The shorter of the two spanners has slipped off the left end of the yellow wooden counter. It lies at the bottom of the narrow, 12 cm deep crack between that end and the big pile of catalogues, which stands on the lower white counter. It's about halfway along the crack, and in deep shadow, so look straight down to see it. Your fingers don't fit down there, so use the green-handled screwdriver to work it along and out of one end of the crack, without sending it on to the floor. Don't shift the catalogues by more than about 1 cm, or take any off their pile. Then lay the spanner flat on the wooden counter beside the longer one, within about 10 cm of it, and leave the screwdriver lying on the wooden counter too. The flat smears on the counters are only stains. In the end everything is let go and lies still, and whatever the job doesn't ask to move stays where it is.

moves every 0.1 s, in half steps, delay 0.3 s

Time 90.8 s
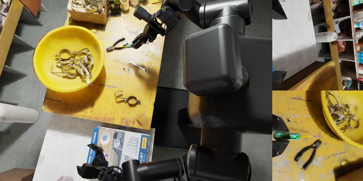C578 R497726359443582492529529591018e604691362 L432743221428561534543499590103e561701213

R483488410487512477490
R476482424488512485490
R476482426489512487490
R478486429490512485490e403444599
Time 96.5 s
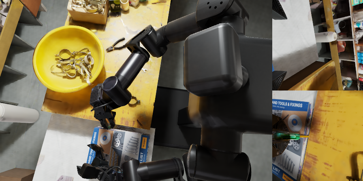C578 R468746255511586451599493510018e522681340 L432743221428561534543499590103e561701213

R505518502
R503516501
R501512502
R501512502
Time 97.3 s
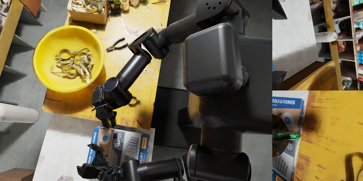C578 R468752255511586451599493510018e524682338 L432743221428561534543499590103e561701213

hold
hold
hold
R500504500
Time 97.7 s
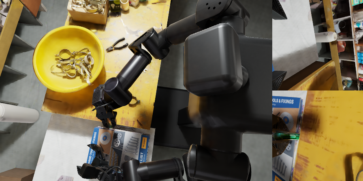C578 R468753255511586451599493510018e525683338 L432743221428561534543499590103e561701213

R500508500
R501508502
R501504502
R500504500
R500506500
R501506502
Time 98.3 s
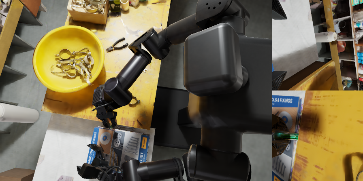C578 R468754255511586451599493510018e525683338 L432743221428561534543499590103e561701213

R500504500
R500504500
R498506501
R498504501
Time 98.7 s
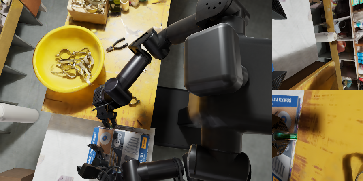C578 R469755255511586450599493510018e525683338 L432743221428561534543499590103e561701213

R499506503
R500500500
hold
hold
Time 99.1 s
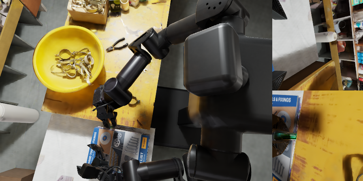C578 R468755255511586450599493510018e524682338 L432743221428561534543499590103e561701213

hold
hold
R505500502
R511500500
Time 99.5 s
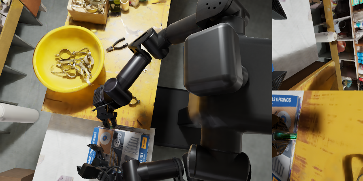C578 R468755255511586450599493510018e525683338 L432743221428561534543499590103e561701213

R519500499
R525500499499500503490
R529500498e527522509
R531500497e525520503
R533500490504500499490
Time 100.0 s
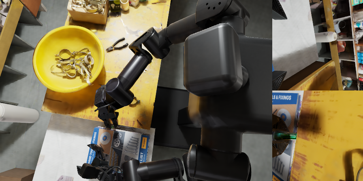C578 R471755255510586451599494509018e526684339 L432743221428561534543499590103e561701213

R529500491509500501490
R532500488509498501490
R534500487509498501490
R540500487
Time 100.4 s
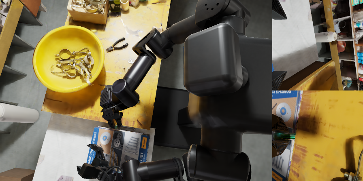C578 R476755254509588454599495509018e529686340 L432743221428561534543499590103e561701213

R544500488
R533502492
R524502495
R522500496499500498490e500500506
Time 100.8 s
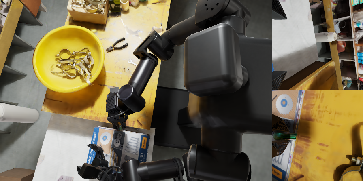C578 R482755252508590457599495509018e530687338 L432743221428561534543499590103e561701213

R522500496e500500506
R517500500
R515500499
R516500496
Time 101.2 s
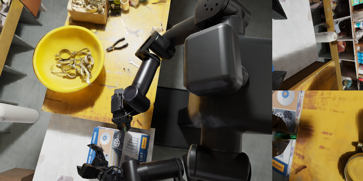C578 R488755251510590457599494509018e532688339 L432743221428561534543499590103e561701213

R514500497
R515500499
R510500498
R506500498
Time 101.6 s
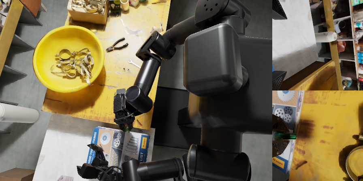C578 R490755251509590457599494509018e533689340 L432743221428561534543499590103e561701213

hold
hold
R504500499 L511500500
R508500499499500498490 L522500500499498498500
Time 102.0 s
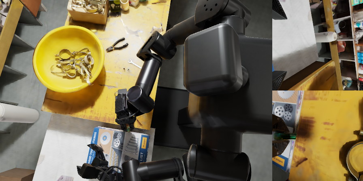C578 R492755251510590457599494509018e533689340 L432743221428561534543499590103e562701214

R516500498 L548502501498496494491
R522500496499498498490 L568502500496494491491e560486471
R518502496 L549504501498496494493e544484458
R515502499 L553506499495498493487
R516500498501498497490 L566504499496496491490
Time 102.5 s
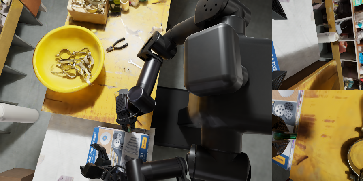C578 R494755250510590457599493509018e534690340 L437742221429562532541499591100e566701214

R520500497 L578502503496494491492e563478485
R515500499 L554504501498496494500e545480477
R515500499 L558506500497498493489
R515500499499498498490 L568504498496496491490
